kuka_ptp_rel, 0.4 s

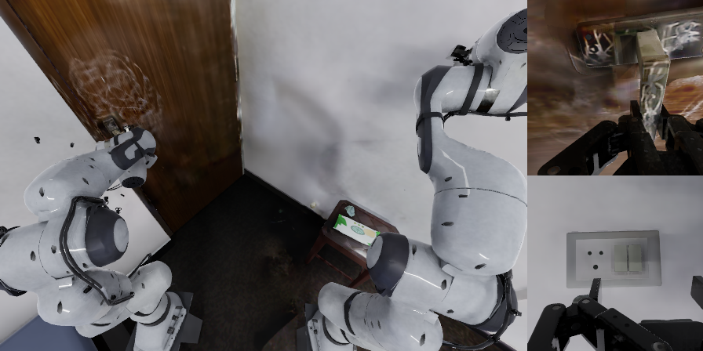R joints -26 -9 4 -80 -16 135 14, 593 -620 834, 75 -51 -42, 56 83 0, 87. L joints 41 -12 -20 -129 163 155 -76, 619 585 468, 88 47 -4, 8 -6 100, 18. Camera -92 -47 1074, 64 2 -77, 8 -100 3

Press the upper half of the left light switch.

R: GRIP(87.8)
L: PTP_REL {A1 -6.84, A2 0.00, A3 6.50, A4 -0.80, A5 0.22, A6 -1.84, A7 -2.24}
L: GRIP(0.4)
